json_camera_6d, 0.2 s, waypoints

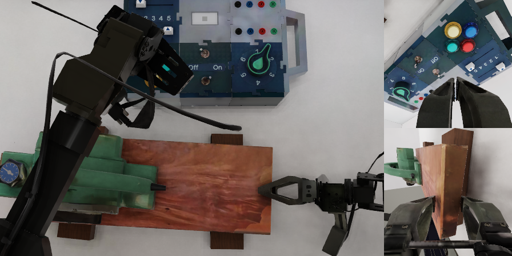R 141 117 832, -91 2 40, 40 14 90, 41. L -55 -118 725, 11 -7 99, -73 -69 3, 0. Camera 907, 0 -17 -98
{"right": {"position": [0.141, 0.117, 0.832], "rotation": [0.035, -0.990, 0.139, 0.402, 0.141, 0.905], "gripper": 0.041}, "left": {"position": [-0.055, -0.118, 0.725], "rotation": [-0.680, 0.723, 0.124, -0.726, -0.687, 0.032], "gripper": 0.000}}

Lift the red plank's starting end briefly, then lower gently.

{"right": {"position": [0.143, 0.121, 0.846], "rotation": [0.060, -0.983, 0.172, 0.378, 0.182, 0.908], "gripper": 0.000}, "left": {"position": [-0.054, -0.118, 0.725], "rotation": [-0.684, 0.720, 0.116, -0.723, -0.691, 0.022], "gripper": 0.000}}
